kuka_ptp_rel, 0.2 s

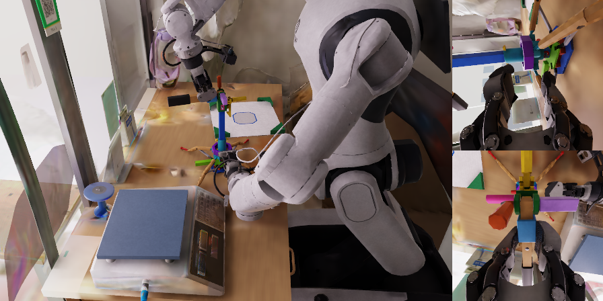R joints 46 -98 -59 -76 -101 -19 -72, 376 -44 273, -31 -6 -95, -29 96 3, 24. L joints 34 -50 23 -85 133 39 0, 313 13 79, 30 -94 -18, -6 16 -98, 38. Camera 245 1013 825, 6 -81 -58, -100 -7 0

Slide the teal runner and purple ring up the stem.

R: PTP_REL {A1 -0.55, A2 0.94, A3 1.15, A4 0.00, A5 -1.32, A6 -0.91, A7 -0.08}
R: GRIP(7.7)
L: PTP_REL {A1 0.43, A2 -0.32, A3 0.04, A4 0.24, A5 0.42, A6 -0.22, A7 -0.61}
L: GRIP(37.9)
